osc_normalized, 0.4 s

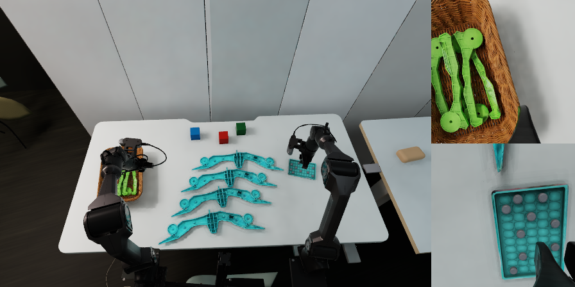R 414 -382 78, 3 1 -100, 92 -40 2, 20. L 361 354 201, 33 -7 -94, -19 -98 0, 45. Camera -147 49 1095, 56 -2 -83, -6 -100 -2

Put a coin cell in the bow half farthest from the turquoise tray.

[0.002, 0.011, -0.043, -0.007, 0.003, 0.075, 0.61, 0.016, 0.236, 0.109, -0.007, -0.024, 0.204, 0.08]
